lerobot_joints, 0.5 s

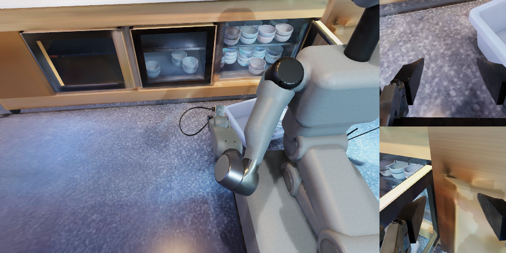R joints -121 35 110 114 68 -31 -44, 409 -436 680, 86 44 -28, 46 -89 1, 62. L joints 118 -62 -45 -118 -23 15 9, 294 325 227, 74 -14 -65, -20 -98 -3, 61. Camera -556 560 1198, 63 -6 -77, -10 -100 0
{"right_j1.pos": -121.5, "right_j2.pos": 34.6, "right_j3.pos": 109.7, "right_j4.pos": 113.6, "right_j5.pos": 67.9, "right_j6.pos": -31.2, "right_j7.pos": -44.2, "right_grip.pos": 61, "left_j1.pos": 118.0, "left_j2.pos": -61.6, "left_j3.pos": -45.4, "left_j4.pos": -118.2, "left_j5.pos": -23.3, "left_j6.pos": 15.5, "left_j7.pos": 8.8, "left_grip.pos": 60}

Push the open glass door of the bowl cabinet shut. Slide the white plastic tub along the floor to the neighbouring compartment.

{"right_j1.pos": -129.9, "right_j2.pos": 34.3, "right_j3.pos": 108.2, "right_j4.pos": 113.9, "right_j5.pos": 64.6, "right_j6.pos": -22.1, "right_j7.pos": -54.4, "right_grip.pos": 0, "left_j1.pos": 107.5, "left_j2.pos": -74.1, "left_j3.pos": -31.7, "left_j4.pos": -125.1, "left_j5.pos": -20.7, "left_j6.pos": 38.3, "left_j7.pos": -10.1, "left_grip.pos": 33}
